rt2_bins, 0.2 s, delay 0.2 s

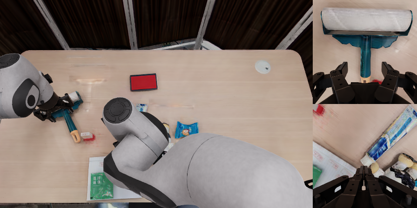R 411 71 105, -1 1 -100, 62 -79 -1, 1. L 517 362 78, -15 -9 -98, 51 -86 0, 65. Camera 245 -23 901, 37 0 -93, 1 -100 0

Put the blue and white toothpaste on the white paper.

0 139 126 128 128 128 99 122 128 128 128 128 128 128 61
